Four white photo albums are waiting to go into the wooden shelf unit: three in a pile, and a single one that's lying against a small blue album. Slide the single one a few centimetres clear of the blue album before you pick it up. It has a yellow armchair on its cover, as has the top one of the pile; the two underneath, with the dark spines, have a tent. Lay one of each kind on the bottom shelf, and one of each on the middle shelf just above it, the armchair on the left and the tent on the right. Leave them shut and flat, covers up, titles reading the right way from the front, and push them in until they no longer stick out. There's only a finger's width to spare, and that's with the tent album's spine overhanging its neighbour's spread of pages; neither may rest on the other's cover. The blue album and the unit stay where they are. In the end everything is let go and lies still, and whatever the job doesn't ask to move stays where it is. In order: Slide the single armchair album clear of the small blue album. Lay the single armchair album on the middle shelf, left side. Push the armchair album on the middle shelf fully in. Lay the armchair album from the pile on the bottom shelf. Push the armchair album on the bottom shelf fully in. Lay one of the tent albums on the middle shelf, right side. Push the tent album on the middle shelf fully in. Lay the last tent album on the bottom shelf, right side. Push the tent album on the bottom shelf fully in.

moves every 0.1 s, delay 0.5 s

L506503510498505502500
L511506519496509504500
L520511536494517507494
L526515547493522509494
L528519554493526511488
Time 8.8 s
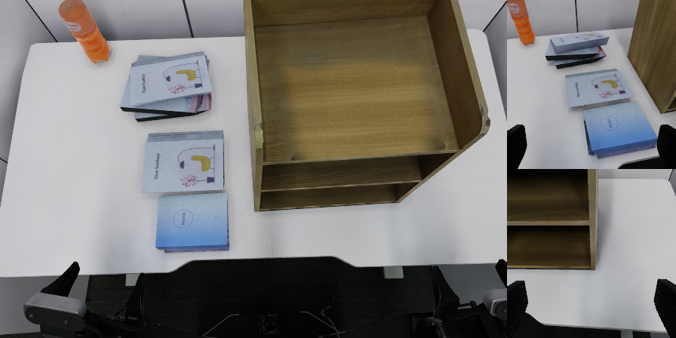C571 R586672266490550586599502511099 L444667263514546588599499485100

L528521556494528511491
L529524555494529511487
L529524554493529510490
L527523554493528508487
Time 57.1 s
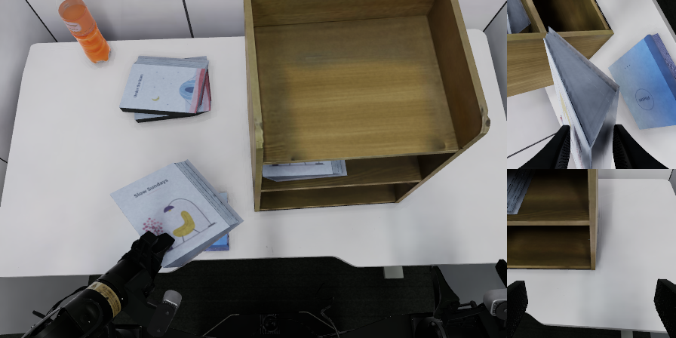C571 R586672266490550586599502511099 L464679274541567562460575446031

L504491443505535499490
L514491441503538497490
L545510465503531495490
L570527489504522493490
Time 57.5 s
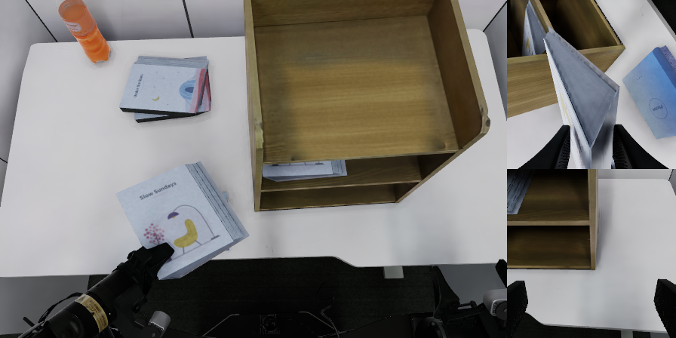C571 R586672266490550586599502511099 L465674269554558561457581460031

L579538503503514494490
L575539504501510495490
L574537502499507497490
L575537502497505498490
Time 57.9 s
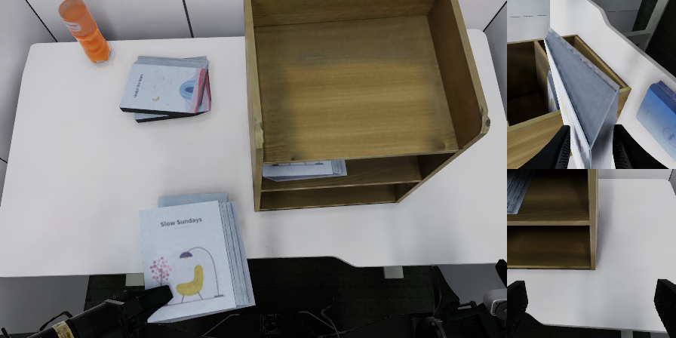C571 R586672266490550586599502511099 L468671252575553540449584484031

L567535510496500499490
L557531516495497499490
L544523522497495499490
L534516527499493497490
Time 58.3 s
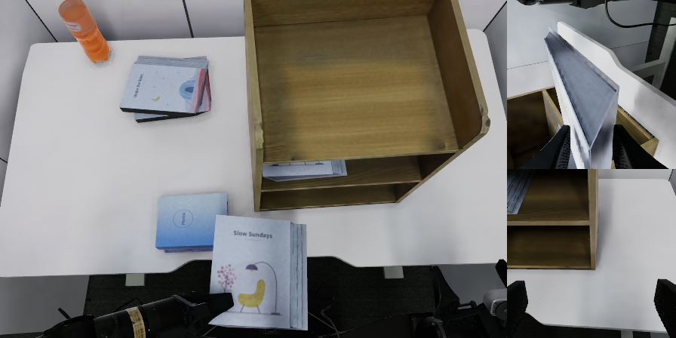C571 R586672266490550586599502511099 L493684252582551526449586495031

L526514531500492497490
L521514533501491498490
L515515536502489498490
L510516537503488499490
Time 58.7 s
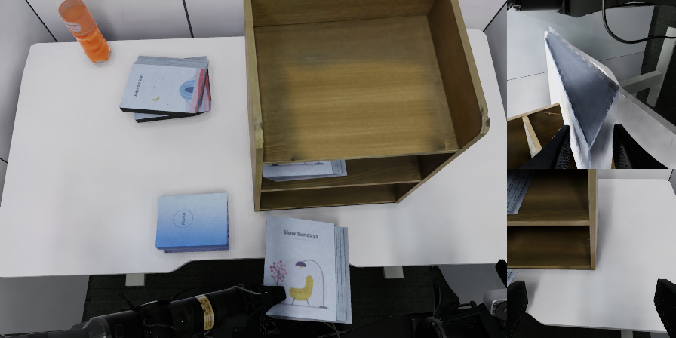C571 R586672266490550586599502511099 L513698256580555523446583492031

L505516539505488500490
L502516539507489502490
L500513535508491503490
L499511531509492503490
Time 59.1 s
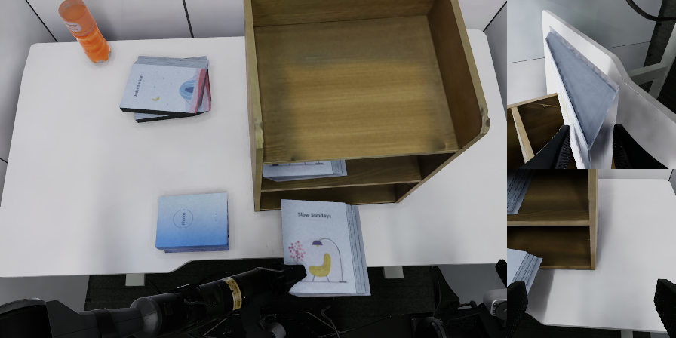C571 R586672266490550586599502511099 L522703267579553530448584488031

L499508523507494503490
L499505517506496503490
L499503510504498502490
L499501505
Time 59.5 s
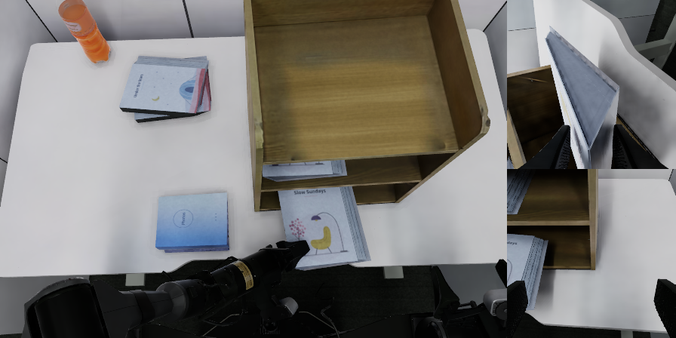C571 R586672266490550586599502511099 L524709279574553543448584486031

L499501502
hold
hold
L496504504
